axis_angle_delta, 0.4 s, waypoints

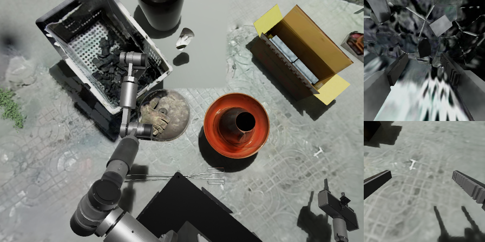R 646 -388 195, 72 1 -69, 0 -100 -1, 92. L 470 686 134, 4 0 -100, 100 7 4, 51. Base. Camera 339 303 1238, 9 7 -99, 63 -77 0

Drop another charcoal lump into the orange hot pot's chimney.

right position: 0.0 0.0 0.0; rotation: -0.20 -0.98 0.07 0.1
left position: 0.1 0.3 -4.0; rotation: 0.62 -0.43 0.66 0.7; gripper: 5.1
base: 0.0 0.0 0.0
